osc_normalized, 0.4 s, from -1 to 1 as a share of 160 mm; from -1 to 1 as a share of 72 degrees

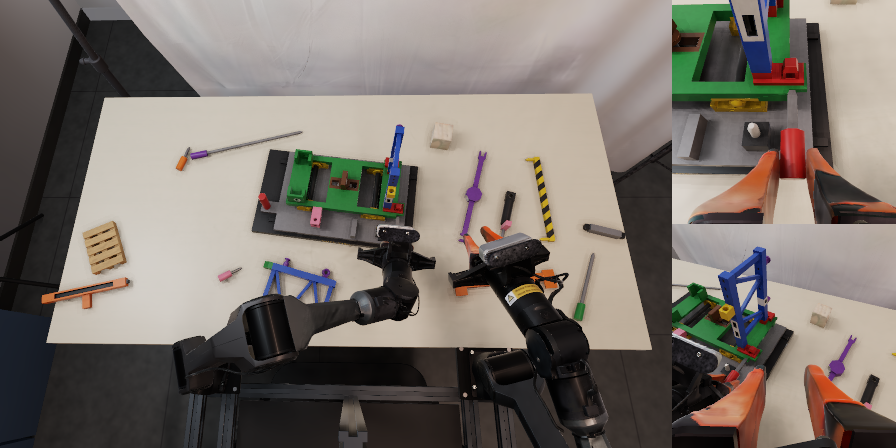R 219 -229 290, 83 24 -50, 29 -96 3, 30. L 272 -108 84, 69 -8 -72, -12 -99 0, 16. Camera 2 -3 980, 33 3 -94, 2 -100 -3

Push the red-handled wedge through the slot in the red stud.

[0.000, 0.000, 0.000, 0.000, 0.000, 0.000, 0.39, 0.003, 0.002, -0.006, 0.000, 0.000, 0.000, 1.00]
